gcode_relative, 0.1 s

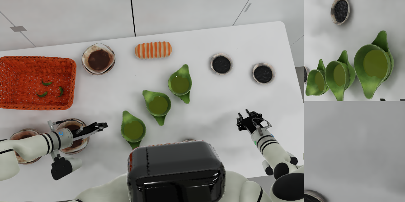R 225 -331 69, 62 0 -78, -30 93 -23, 22. L 223 167 129, 25 -62 -75, -24 71 -66, 22. Camera 98 12 1032, 21 -2 -98, -10 -99 0

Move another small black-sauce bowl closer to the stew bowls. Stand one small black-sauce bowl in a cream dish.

T1 G91 G1 X18.3 Y-16.0 Z1.0 A-6.6 B1.4 C3.2 S22.4
T2 G91 G1 X-7.5 Y-26.6 Z-0.5 A0.2 B0.8 C-6.4 S21.7
